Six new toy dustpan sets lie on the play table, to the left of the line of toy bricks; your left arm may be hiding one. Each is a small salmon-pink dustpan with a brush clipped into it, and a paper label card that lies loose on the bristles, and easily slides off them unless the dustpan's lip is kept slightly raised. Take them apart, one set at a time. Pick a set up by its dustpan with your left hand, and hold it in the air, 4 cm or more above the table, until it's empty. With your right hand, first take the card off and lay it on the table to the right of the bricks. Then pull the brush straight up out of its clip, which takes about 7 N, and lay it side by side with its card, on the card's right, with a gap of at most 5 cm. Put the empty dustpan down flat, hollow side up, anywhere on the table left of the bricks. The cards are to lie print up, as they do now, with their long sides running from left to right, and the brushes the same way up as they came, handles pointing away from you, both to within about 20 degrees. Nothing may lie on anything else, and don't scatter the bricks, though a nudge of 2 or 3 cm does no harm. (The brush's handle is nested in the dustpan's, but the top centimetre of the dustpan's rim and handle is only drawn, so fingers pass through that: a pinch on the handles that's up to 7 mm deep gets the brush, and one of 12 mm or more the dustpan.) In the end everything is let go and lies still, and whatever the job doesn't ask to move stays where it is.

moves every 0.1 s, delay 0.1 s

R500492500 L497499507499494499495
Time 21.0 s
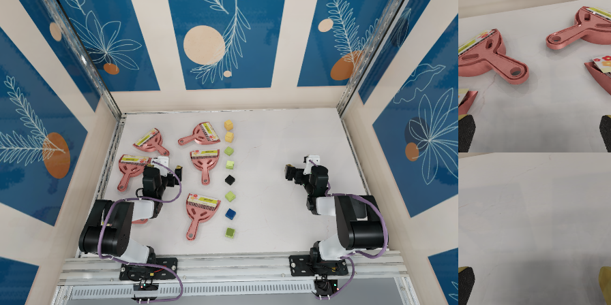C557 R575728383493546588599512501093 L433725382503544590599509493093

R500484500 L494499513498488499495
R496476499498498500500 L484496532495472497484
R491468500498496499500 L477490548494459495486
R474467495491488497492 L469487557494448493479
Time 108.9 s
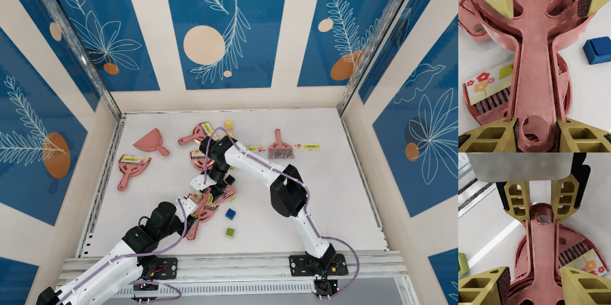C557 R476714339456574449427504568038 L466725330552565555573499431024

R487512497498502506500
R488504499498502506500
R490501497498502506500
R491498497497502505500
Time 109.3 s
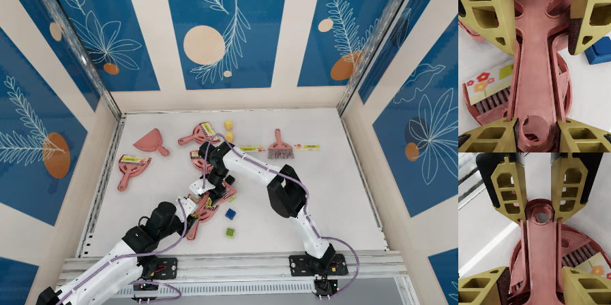C557 R475719338455574450428503569038 L466725330552565555573499431024

R492498496497501505500
R493496496497501504500
R493496496497501504500
R494497496498501503500
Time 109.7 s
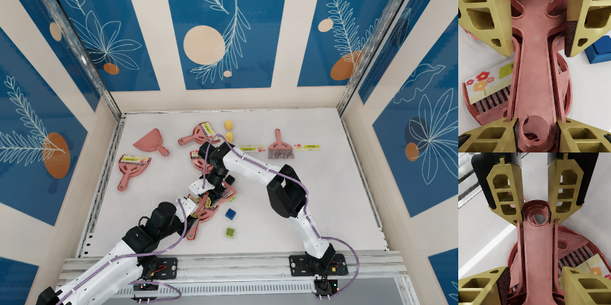C557 R474719338454573449428502569038 L466725330552566554573499431024

R496497496498501503500
R497497497
R498496498
R499495499
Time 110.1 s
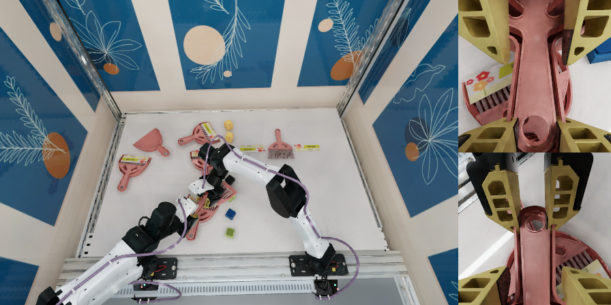C557 R473720338451570448429503570038 L466725330552566554573499431024

R500495499
R500495499
R501496500
R501496501
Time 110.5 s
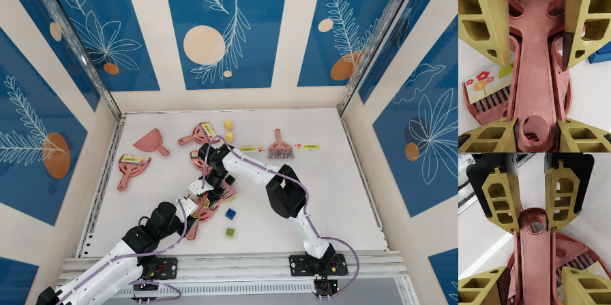C557 R472720337451570448429503570038 L466725330552566554573499431024

R501496501
R501496501
R501496501
R501496500
R501496501
R501496501
R501498501
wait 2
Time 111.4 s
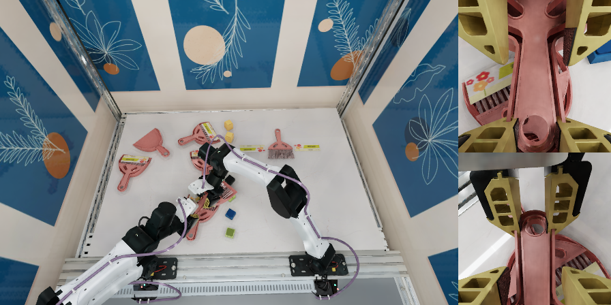C557 R472719337451570448429502570038 L466725330552566554573499431024

hold
R501500500501500499461
R501500500500500499461
R501500500500500499483
R501500500500500499483
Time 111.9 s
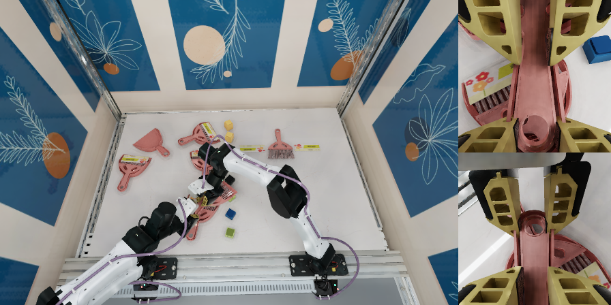C557 R472719337451570448429502570017 L466725330552566554573499431024

R501500500500500499483
R500493499
R499486498
R497477498
R496471496
R502469502499502501490 L497504498
R508471509497504502490 L496508496497500502490
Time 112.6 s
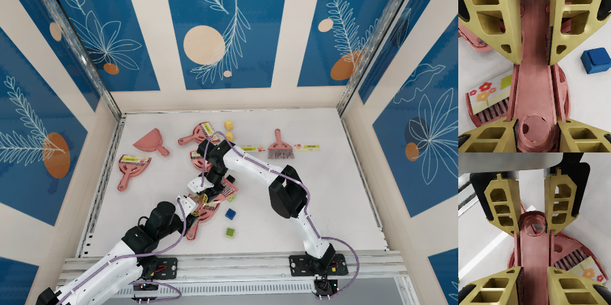C557 R473715338453573451429502570017 L468722331555562557572500431024

R516472517496507503490 L494512495496500503490
R524471525496509504490 L494514494495500504490
R525474527497509503490 L494516493494500504490
R526479530500509501490 L492517492494499505490
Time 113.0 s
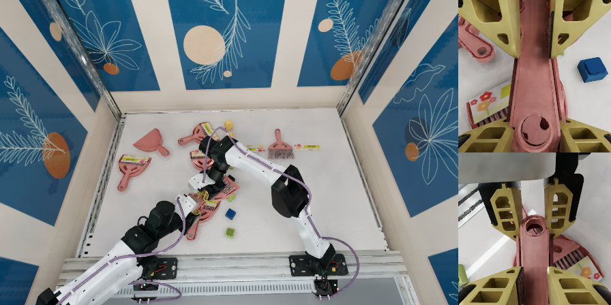C557 R474710339450570448430503571017 L469720332557558558571500430024

R524487530502509499490 L491519492493499506490
R523492530504508497490 L489520492493498506490
R515494521503506498490 L494511497497499503490
R504497504 L499501502
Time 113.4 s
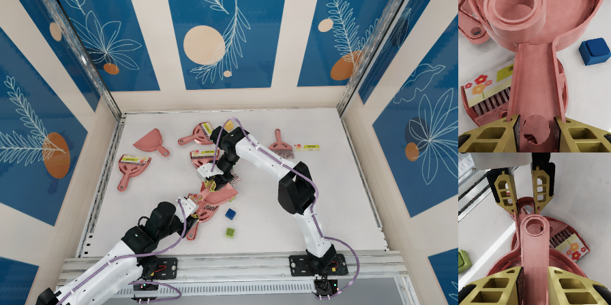C557 R482706348446571454437502578017 L466726329553567553572499430024

R498497496 L502495504502500498490
R498497496 L504493505503500498490
R499497498 L504493504503500498490
R499497499 L504494504503500498490
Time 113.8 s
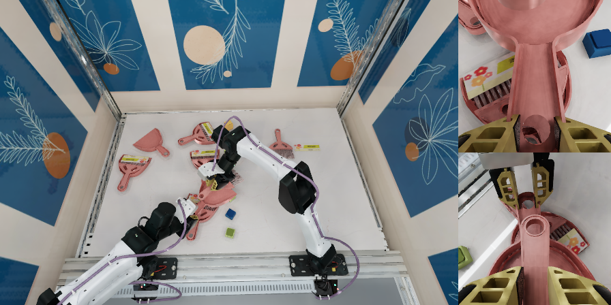C557 R482706347447571454436502577017 L466726329552567553572499431024

R499497500 L504493504503501497490
R499498500 L504494504503500497490
L504495502
L503497501
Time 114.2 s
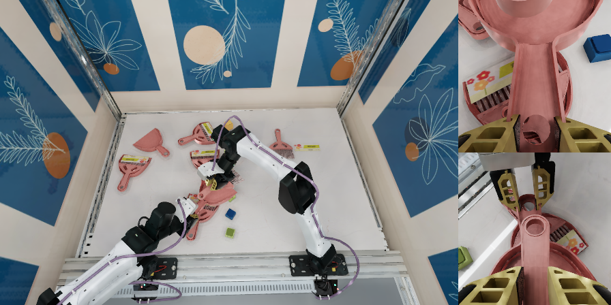C557 R482705347446571454436502577017 L466725330553565555573499431024

hold
hold
hold
L500501498
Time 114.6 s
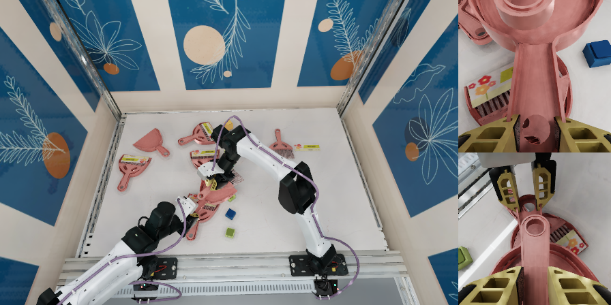C557 R481705347446571454436502577017 L466725330553564555573499431024

L499501499
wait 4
R507499507499503500490 L494500503499496501490
R513497514499506500490 L488500506498491502490
R533497529499514500490 L472497517497478503490
R550498542499522500490 L456494527497465504490
R565503552500530501490 L445491534496456504490
R567507557502534504490 L441489537496452504490
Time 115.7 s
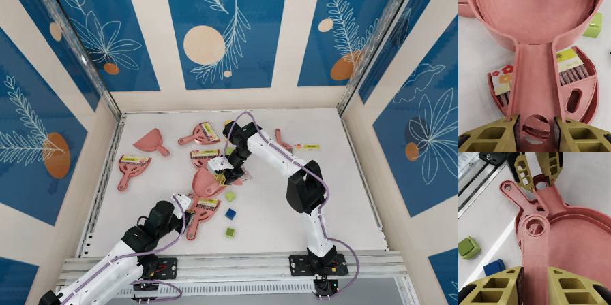C557 R493704353442571460448505585017 L459725335540567563585499447024

R566512555503535504490 L447494533496457503490
R563514555504535505490 L453499527497462503490
R562515556505535505490 L467508517498473502490
R564514557505535504490 L480512512501482500490
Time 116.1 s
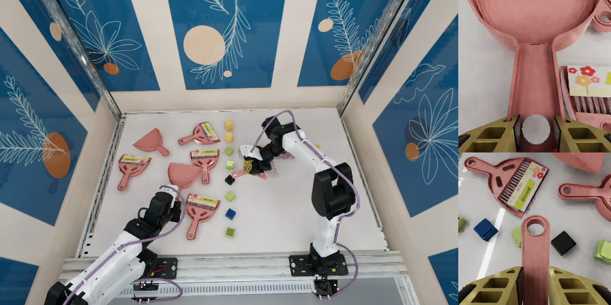C557 R520707368430571487488507599017 L444729342507574566599501487024

R566513557506535504490 L489518507501489500490
R568512558507535504490 L492527500498493500490
R570513557507536503490 L493525497497495501490
R571512557507536502490 L495516499498496500490
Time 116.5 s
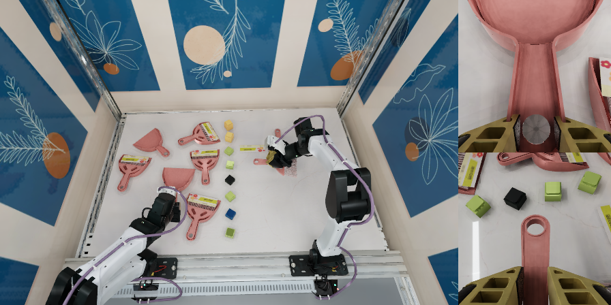C557 R543711382429569514526507596017 L442738341503578563600501494024

R573512558507536501490 L497505502500496500490
R576512558507537500490 L497501503501497500490
R579514559507538499490 L497500502
R581518558506538499490 L496500502
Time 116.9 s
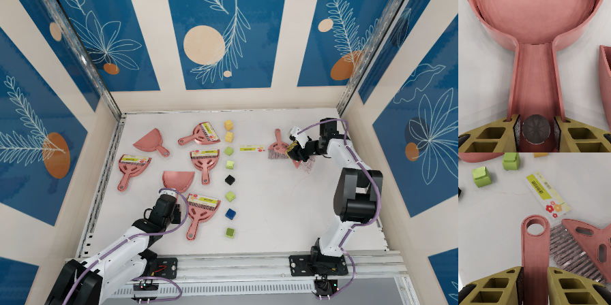C557 R562712394436567538555505583017 L442739342503578563600500495024

R582522558505538499490 L496501501
R584528559503539499490 L496501501
R587530559503540499490 L496502500
R590525562505541498490 L496501500
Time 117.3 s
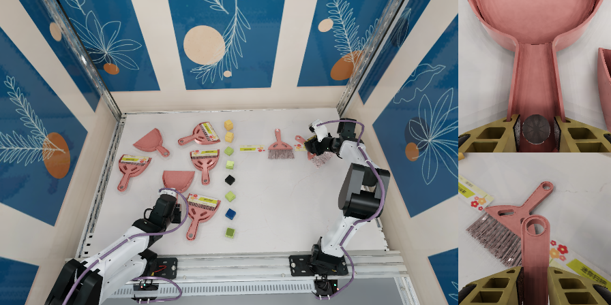C557 R584716406454566559581506558017 L442739342503577563600500495024

R592518563507541496490 L496500500
R592516563508540495490 L497500500
R583521555508536495490
R575528546507532495490
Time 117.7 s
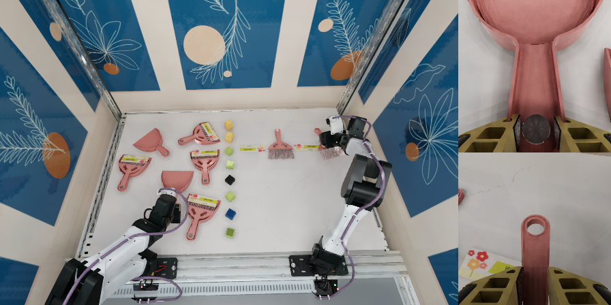C557 R607722420478567571597505525017 L441739342501577564600501497024

R556537533506524496490
R541541524506517495490
R530536518506511495490
R524530515506508495490
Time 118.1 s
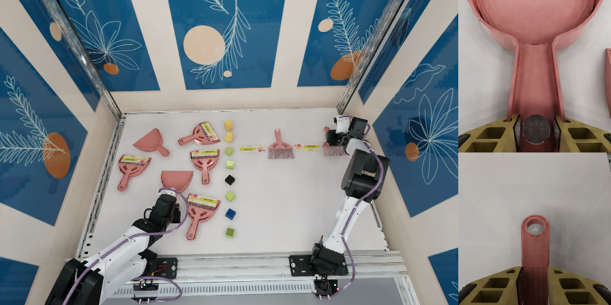C557 R618731427492567574600505506017 L441739342501577564600501497024

R521523512506506495490
R519520509505505495490
R518519507504505496490
R517520506503505496490
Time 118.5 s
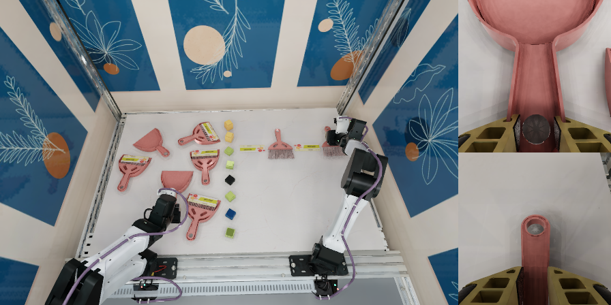C557 R619732429494565576600504504017 L441739342501577564600501497024

R517521505502505496490
R517522505502504496490
R515519504502504497490
R512510504503503497490
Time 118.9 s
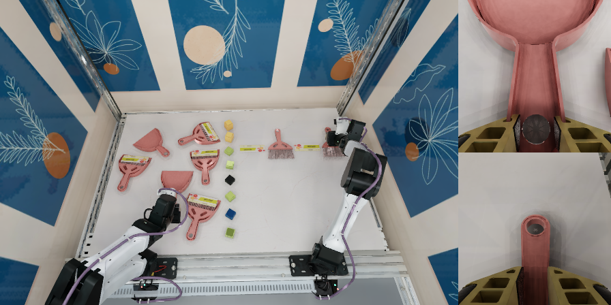C557 R621736429496565576600503502017 L441739342501577564600501497024

R507500504504502497490
R503500503
R501499502
R500499502
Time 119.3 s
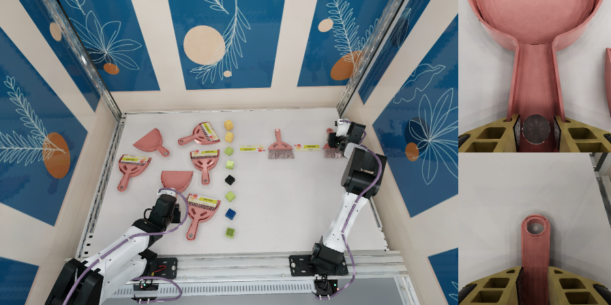C557 R623738430500563578600500500017 L441739342501577564600501497024

hold
hold
hold
R499499500500499500521 L500500500500500500528
R499499500500499500521 L500500500500500500528
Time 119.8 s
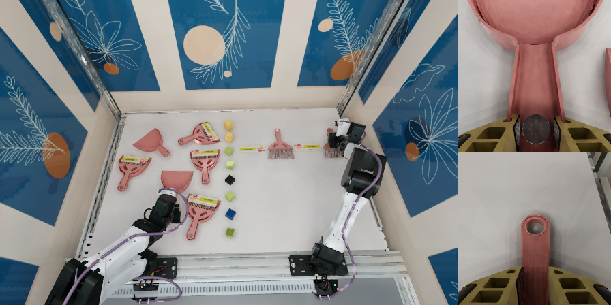C557 R623738430500563578600500500018 L441739342501577564600501497025

R499499500500499500518 L500500500500500500523
hold
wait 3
R499490500 L500491500
R499480500 L500481500
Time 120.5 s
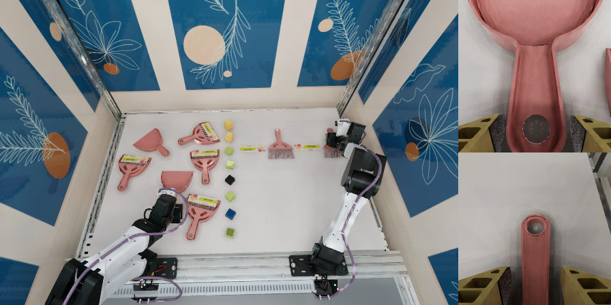C557 R623738430500563578600500500037 L441739342501577564600501497050

R499465500 L500465500
R499450501 L501451502
R496443499500498500500 L503453500
R491438497501497499500 L502466494497501502500
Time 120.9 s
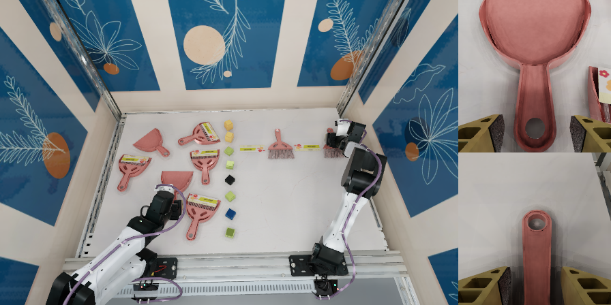C557 R623736429499566575600502500037 L442726344503574567600499497050

R472441483498493499500 L514486477499505502500
R454448471495489499500 L527494464504509502500
R435456459491484498500 L540497456510512500500
R420465450487481498500 L537504453511509500500
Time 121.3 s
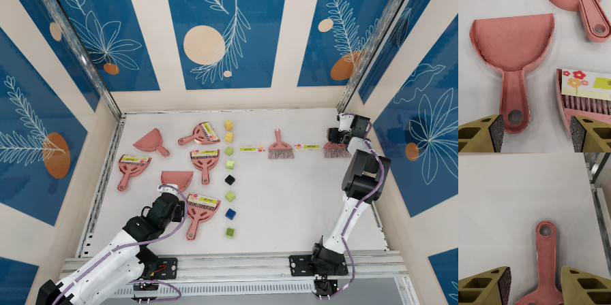C557 R618725425497567574600501503037 L450721338511571570599499486050

R416473445485479497506 L527509459511504500500
R419477441484480496506 L519506468512499499500
R423480437483481495505 L508503482511495499500
R426480436483482494500 L502500491510493499500
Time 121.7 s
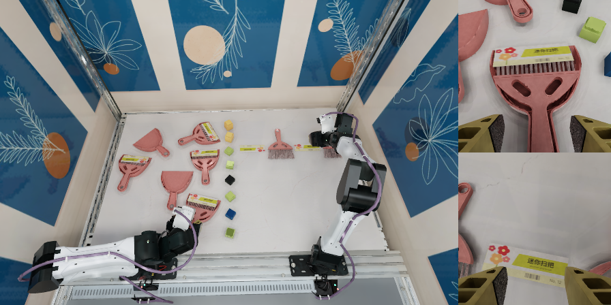C557 R593718413484576563597501523043 L465722322526564572594498467050

R428481435483482492500 L495498500507492499500
R430482433482483492500 L492498503505494500500
R433483431482483490500 L492498503504496502500
R436484430482484490500 L493500502503497503500
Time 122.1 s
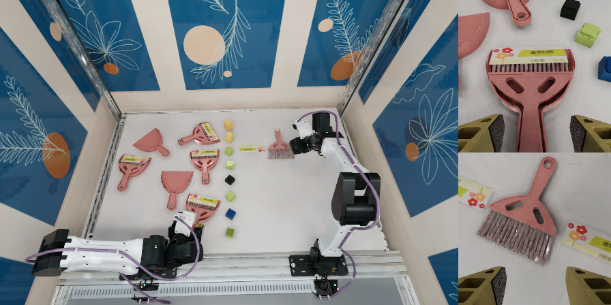C557 R564713396476585546589501545044 L466722321525559577596496472050

R438481431483485489506 L493501501503498505500
R440476433485486488506 L493501501502499505500
R443472438487487488505 L494501500502500505500
R446471439488488488500 L496500500501500503500
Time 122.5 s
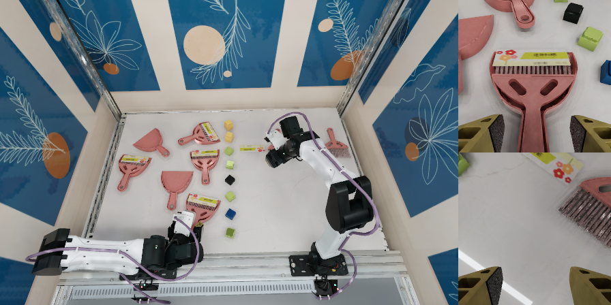C557 R540711379476593528577501563050 L465722321523558578596497474050

R458475445489491489500 L498500500
R469482451489494488500
R485493462489498489500
R495498470490500489500
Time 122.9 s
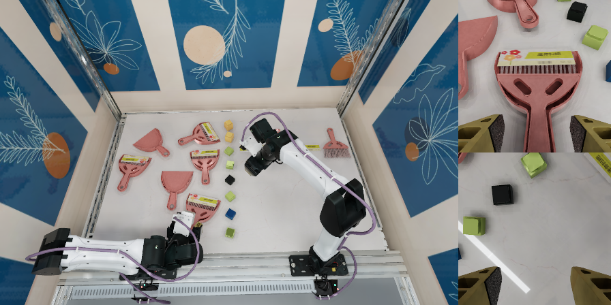C557 R522704368478595520568501573051 L465722321522558579596499474050

R505499478492501491500
R509496484495502493500
R510495487496502494500
R509495488497501495500
